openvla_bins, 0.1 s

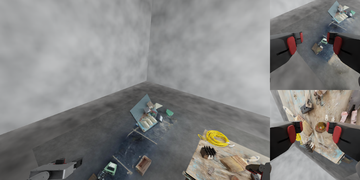R 674 537 698, 24 54 81, -58 75 -33, 106. L -464 521 857, -6 32 94, 100 5 5, 106. Base. Camera 824, 3 -92 -40

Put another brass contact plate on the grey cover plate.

131 133 128 128 128 128 255 128 128 128 128 128 128 255 128 128 128
